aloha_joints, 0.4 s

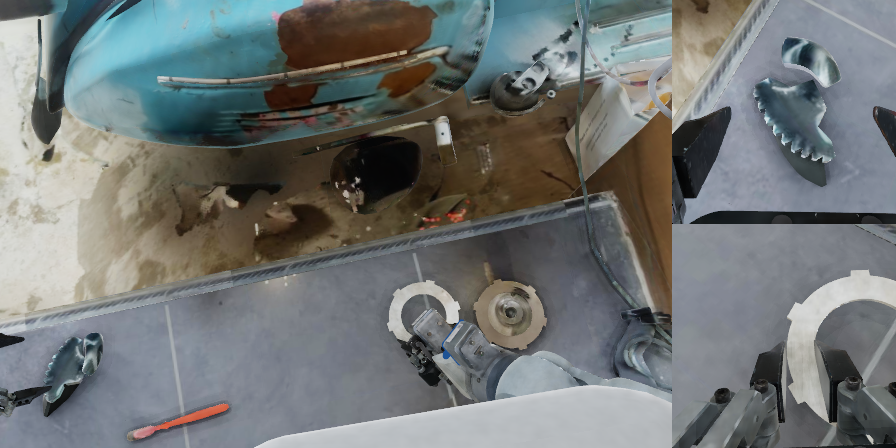R joints -70 46 -23 98 31 -21 10, 279 -105 50, 44 37 -82, 64 -76 0, 19. L joints 55 -28 12 -53 -33 -17 61, 316 430 96, 19 -63 -75, -87 -47 18, 89. Camera 100 29 1191, 31 -5 -95, -15 -99 0
[0.962, -0.486, 0.210, -0.919, -0.568, -0.297, 1.067, 0.88, -1.227, 0.803, -0.404, 1.706, 0.539, -0.364, 0.171, 0.19]

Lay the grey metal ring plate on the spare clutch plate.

[0.962, -0.486, 0.210, -0.919, -0.568, -0.297, 1.067, 0.88, -1.302, 0.734, -0.338, 1.714, 0.608, -0.292, 0.207, 0.00]
